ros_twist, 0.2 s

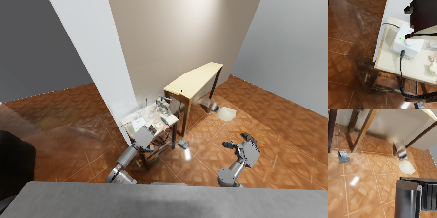R 427 -438 139, 71 20 -67, -20 98 8, 124, tips -60 -28 152, -103 -170 146, -79 -190 142, -5 -90 64. L 414 161 177, 6 33 -94, 100 -3 5, 129, tips -62 47 147, -94 190 127, -73 219 119, -11 105 32. Base. Camera 58 -1 807, 73 5 -68, 3 -100 -3

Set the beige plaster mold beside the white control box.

right_twist: {linear: {x: 0.000, y: 0.000, z: 0.000}, angular: {x: 0.00, y: 0.00, z: 0.00}}
right_gripper: {position: 0.124}
right_thumb: {thumb_x: 0.000, thumb_y: 0.000, thumb_z: 0.000}
right_index: {index_x: 0.000, index_y: 0.000, index_z: 0.000}
right_middle: {middle_x: 0.000, middle_y: 0.000, middle_z: 0.000}
right_ring: {ring_x: 0.000, ring_y: 0.000, ring_z: 0.000}
left_twist: {linear: {x: 0.000, y: 0.000, z: 0.000}, angular: {x: 0.00, y: 0.00, z: 0.00}}
left_gripper: {position: 0.129}
left_thumb: {thumb_x: 0.000, thumb_y: 0.000, thumb_z: 0.000}
left_index: {index_x: 0.000, index_y: 0.000, index_z: 0.000}
left_middle: {middle_x: 0.000, middle_y: 0.000, middle_z: 0.000}
left_ring: {ring_x: 0.000, ring_y: 0.000, ring_z: 0.000}
cmd_vel: {linear: {x: 0.044, y: -0.019}, angular: {z: -0.01}}
